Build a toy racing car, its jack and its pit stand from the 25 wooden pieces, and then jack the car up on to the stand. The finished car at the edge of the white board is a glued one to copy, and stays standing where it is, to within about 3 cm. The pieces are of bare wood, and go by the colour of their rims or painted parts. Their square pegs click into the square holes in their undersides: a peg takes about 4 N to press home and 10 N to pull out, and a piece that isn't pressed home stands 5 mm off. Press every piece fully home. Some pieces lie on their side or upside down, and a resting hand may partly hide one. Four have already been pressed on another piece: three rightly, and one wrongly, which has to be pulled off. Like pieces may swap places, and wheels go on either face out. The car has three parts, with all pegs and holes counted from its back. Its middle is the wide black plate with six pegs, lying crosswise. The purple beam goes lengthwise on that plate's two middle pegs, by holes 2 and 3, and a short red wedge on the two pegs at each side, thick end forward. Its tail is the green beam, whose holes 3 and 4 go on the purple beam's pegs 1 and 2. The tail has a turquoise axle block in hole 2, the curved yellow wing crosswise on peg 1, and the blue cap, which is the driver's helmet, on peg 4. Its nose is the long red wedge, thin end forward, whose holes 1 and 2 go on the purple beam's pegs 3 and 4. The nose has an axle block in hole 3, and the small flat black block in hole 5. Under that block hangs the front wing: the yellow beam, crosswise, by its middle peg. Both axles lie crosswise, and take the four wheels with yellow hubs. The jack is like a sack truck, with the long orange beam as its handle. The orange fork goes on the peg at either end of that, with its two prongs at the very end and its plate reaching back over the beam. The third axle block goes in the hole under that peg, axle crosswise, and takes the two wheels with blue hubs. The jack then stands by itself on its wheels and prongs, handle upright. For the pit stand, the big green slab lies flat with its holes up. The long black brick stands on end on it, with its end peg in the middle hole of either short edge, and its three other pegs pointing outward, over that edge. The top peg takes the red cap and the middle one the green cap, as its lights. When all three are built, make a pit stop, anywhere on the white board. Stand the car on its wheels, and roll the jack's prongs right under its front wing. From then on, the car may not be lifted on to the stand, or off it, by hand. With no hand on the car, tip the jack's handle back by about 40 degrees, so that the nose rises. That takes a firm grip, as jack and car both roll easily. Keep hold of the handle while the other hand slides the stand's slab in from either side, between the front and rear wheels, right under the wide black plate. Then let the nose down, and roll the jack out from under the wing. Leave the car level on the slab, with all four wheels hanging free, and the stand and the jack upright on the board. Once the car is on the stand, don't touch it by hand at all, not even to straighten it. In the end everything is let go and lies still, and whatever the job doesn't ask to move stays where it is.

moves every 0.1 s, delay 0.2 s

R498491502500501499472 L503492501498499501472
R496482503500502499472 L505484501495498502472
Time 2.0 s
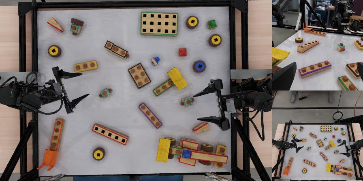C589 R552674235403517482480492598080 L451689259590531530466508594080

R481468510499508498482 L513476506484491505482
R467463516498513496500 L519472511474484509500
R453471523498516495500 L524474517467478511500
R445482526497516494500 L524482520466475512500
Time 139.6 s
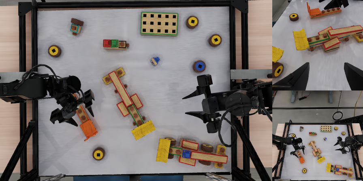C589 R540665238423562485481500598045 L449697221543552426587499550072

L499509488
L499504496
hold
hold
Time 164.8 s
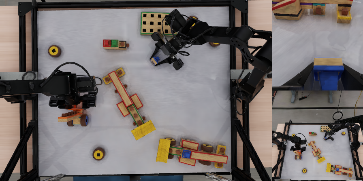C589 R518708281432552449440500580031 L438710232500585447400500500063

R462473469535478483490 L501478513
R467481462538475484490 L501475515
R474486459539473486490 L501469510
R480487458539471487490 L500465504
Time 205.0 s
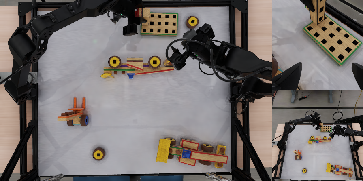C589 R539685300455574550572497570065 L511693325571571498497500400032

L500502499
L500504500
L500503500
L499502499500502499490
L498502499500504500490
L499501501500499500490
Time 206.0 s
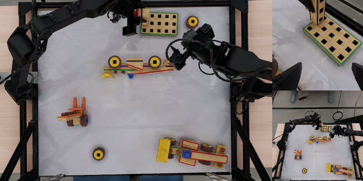C589 R539685300455574550572497570065 L511695326571570501501501400032

L499501497500505500490
L497501498500507500490
L497501499500509500490
L498501502500506500490
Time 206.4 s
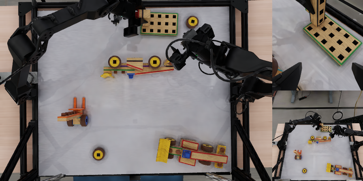C589 R539685300455574550572497570065 L511695325571570498496501400032

L500501503
L502501502500497500490
L503503499499493501490
L501503498499495501490
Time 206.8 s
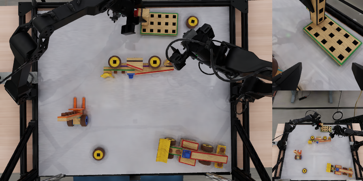C589 R539685300455574550572497570065 L511695326572570495492501400032

L500503498
L498504499
L499502500
L499502500
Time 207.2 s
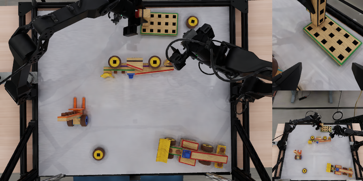C589 R539685300455574550572497570065 L512695325572570498497501400032

L500502500
L499503500
hold
L500502499
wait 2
L500496501
L500491500
L500493499
L500495500
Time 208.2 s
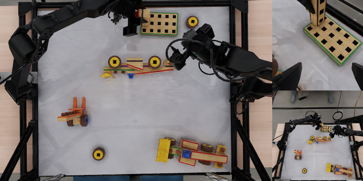C589 R539685300455574550572497570065 L511695325571571497497500400032

L500496501
L500496501
L501497500
L501496500
L501497500
L500498501
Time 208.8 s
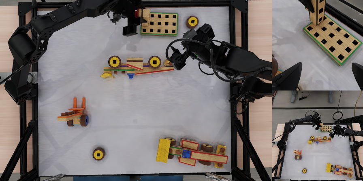C589 R539685300455574550572497570065 L511694325571571498497500400032

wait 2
L501501500
L501503500
L500503500
L499503500
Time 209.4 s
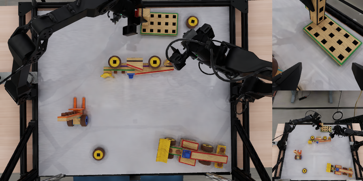C589 R539685300455574550572497570065 L511693325571570498497500400032

L498504501
L497501502500499500490
L500501502500495500490
L503502502500491500490
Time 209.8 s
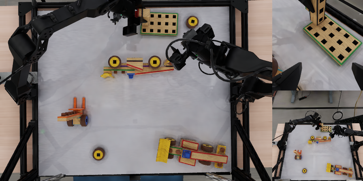C589 R539685300455574550572497570065 L511694325571570498497500400032

L504501499500495500490
L502501495500502500490
L498501495500509500490
L496502497500512500490
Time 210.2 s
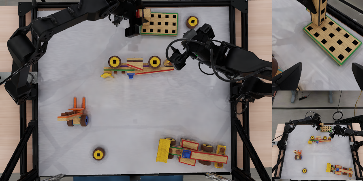C589 R539685300455574550572497570065 L512695325571570503504500400032

L496501501500510500490
L498501504500507500490
L501501504500500500490
L504501503500494500490
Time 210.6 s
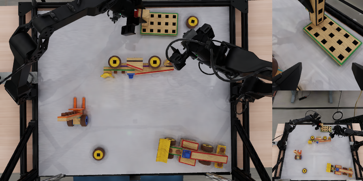C589 R539685300455574550572497570065 L511695325571570493490501401032

L504502498499490500490
L502502496499488500490
L499503497500495500490
L496502499500502501490
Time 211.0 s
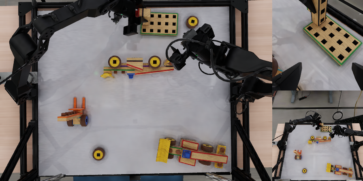C589 R539685300455574550572497570065 L512695325572570501501501400032

L497502501500505501490
L499504501500504501490
L500503501
L499503499
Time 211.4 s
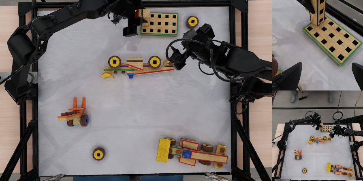C589 R539685300455574550572497570065 L511695325572570499498501400032

L499503499
L499503499
L499503499
hold
L499502501
hold
L499496500
L500491499
L501492500
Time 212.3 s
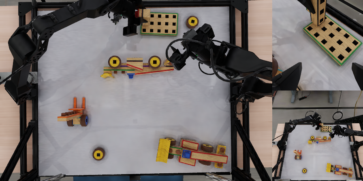C589 R539685300455574550572497570065 L511695325571570498496501400032

L501494501
L501496501
L501497501
L501496501
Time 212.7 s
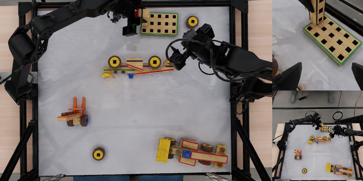C589 R539685300455574550572497570065 L511694325570571497497500400031

L501495501
L501497501
hold
hold
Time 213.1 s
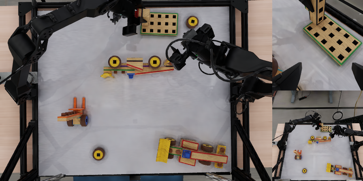C589 R539685300455574550572497570065 L511694325571571498497500400032

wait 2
L501501499
L500501500
L500503500
L500503500
L500502502500496499490
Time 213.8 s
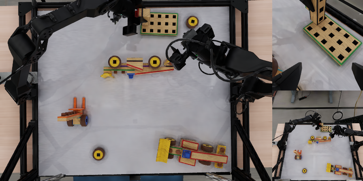C589 R539685300455574550572497570065 L511694325571570498497501400032

L499503503499492500490
L502502501500494500490
L504501498
L501501495500504500490
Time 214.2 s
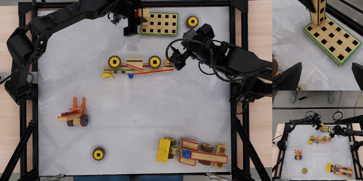C589 R539685300455574550572497570065 L511695326571570503504500400032

L497501495500509500490
L496501498500511500490
L496501501500511500490
L499500504500504500490
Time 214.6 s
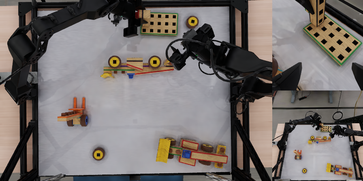C589 R539685300455574550572497570065 L511695325571570496494501400032

L502501504500499500490
L505501501500493500490
L504501498500489500490
L501502496499489500490
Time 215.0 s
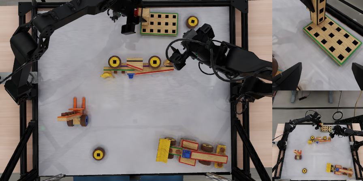C589 R539685300455574550572497570065 L511695326572570495493501400032

L498503496499492500490
L497502498500501500490
L497502501500507501490
L499502502500507501490
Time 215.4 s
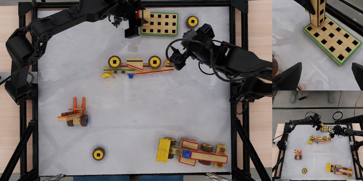C589 R539685300455574550572497570065 L512695325572569503504500400032

L501503501500503500490
L501503500
hold
hold
